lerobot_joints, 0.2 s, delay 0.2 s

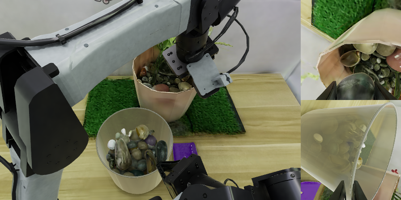R joints 90 81 53 -22 38 -55, 100 50 149, 61 52 -60, 45 39 80, 10. L joints -49 115 120 -69 -10 107, 335 -29 205, 40 -20 -89, -37 86 -35, 39. Camera -38 96 557, 61 -5 -79, -5 -100 3
{"right_j1.pos": 90.2, "right_j2.pos": 80.7, "right_j3.pos": 53.4, "right_j4.pos": -21.6, "right_j5.pos": 37.8, "right_j6.pos": -55.1, "right_grip.pos": 10, "left_j1.pos": -48.7, "left_j2.pos": 115.3, "left_j3.pos": 119.5, "left_j4.pos": -69.2, "left_j5.pos": -10.0, "left_j6.pos": 106.9, "left_grip.pos": 40}

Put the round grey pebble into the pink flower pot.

{"right_j1.pos": 90.2, "right_j2.pos": 80.7, "right_j3.pos": 53.4, "right_j4.pos": -21.6, "right_j5.pos": 37.8, "right_j6.pos": -55.1, "right_grip.pos": 6, "left_j1.pos": -46.2, "left_j2.pos": 110.0, "left_j3.pos": 103.2, "left_j4.pos": -52.0, "left_j5.pos": -5.0, "left_j6.pos": 104.4, "left_grip.pos": 35}
